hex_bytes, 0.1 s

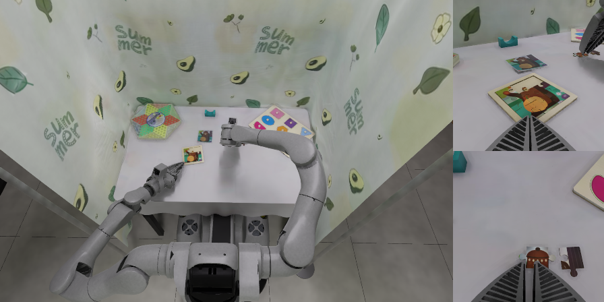R 24 1147 807, 6 87 50, 99 -1 -12, 10. L -234 1158 675, 47 42 78, 85 0 -52, 0. Camera 1177, -1 84 55, 100 1 0

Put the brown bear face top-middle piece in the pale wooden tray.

809810807800800800EA0800800800800800800FFF
